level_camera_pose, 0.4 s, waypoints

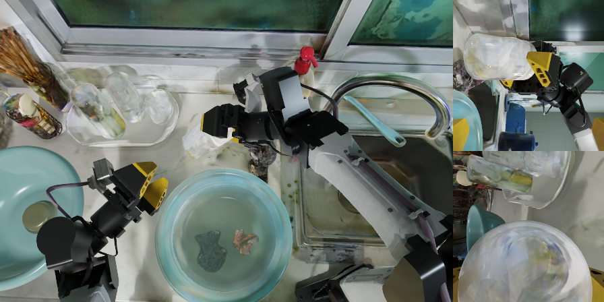R -20 571 271, -80 56 20, 59 79 14, 76. L -136 542 157, 68 1 73, 0 -100 2, 93. Camera 768, 0 93 36, 100 0 0
R495643318420556520559579514076 L466636289568501573500400502093

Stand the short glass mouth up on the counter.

R499648331447578532584542536070 L464634290567501574500400502094
